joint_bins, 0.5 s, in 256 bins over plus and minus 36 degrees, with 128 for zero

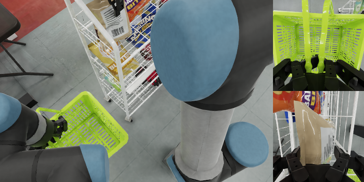R joints -199 -68 90 -111 -90 69, 629 -322 1054, -1 1 -100, -100 -4 1, 70. L joints -219 -97 127 -119 -90 -39, 388 112 1036, 0 0 -100, 0 -100 0, 0. Camera 152 1 1652, 26 -25 -93, -70 -71 -1

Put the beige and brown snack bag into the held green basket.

128 127 127 136 125 128 210 128 128 128 128 128 128 0
